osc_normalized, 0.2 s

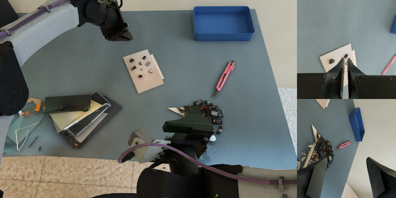R 193 -58 146, 95 13 -29, 32 -32 89, 73. L 514 95 80, 48 -38 -79, 14 -86 50, 6. Camera -17 21 674, 46 2 -89, 0 -100 -2

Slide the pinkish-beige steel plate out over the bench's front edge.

[-0.070, 0.081, -0.045, -0.044, -0.051, 0.051, -0.66, 0.030, -0.037, -0.068, -0.009, 0.006, 0.003, 1.00]
